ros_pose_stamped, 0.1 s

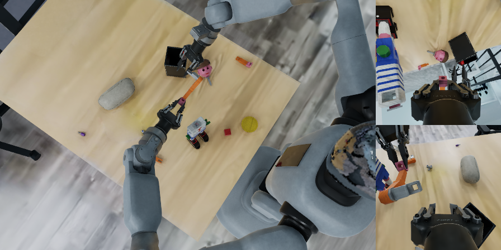R 565 -129 152, 16 59 -79, 97 -26 0, 35. L 486 -21 197, 9 -89 -44, 96 -4 28, 20. Camera 251 250 1356, 14 -18 -97, -82 -57 -1
right_pose: {position: {x: 0.5647, y: -0.1287, z: 0.1522}, orientation: {x: -0.751, y: -0.575, z: -0.259, w: 0.196}}
right_gripper: {position: 0.0350}
left_pose: {position: {x: 0.4856, y: -0.0212, z: 0.1970}, orientation: {x: 0.661, y: 0.532, z: -0.290, w: 0.443}}
left_gripper: {position: 0.0200}

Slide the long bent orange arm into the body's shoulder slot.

right_pose: {position: {x: 0.5647, y: -0.1286, z: 0.1522}, orientation: {x: -0.751, y: -0.575, z: -0.258, w: 0.196}}
right_gripper: {position: 0.0348}
left_pose: {position: {x: 0.4868, y: -0.0167, z: 0.1887}, orientation: {x: 0.646, y: 0.552, z: -0.289, w: 0.442}}
left_gripper: {position: 0.0000}
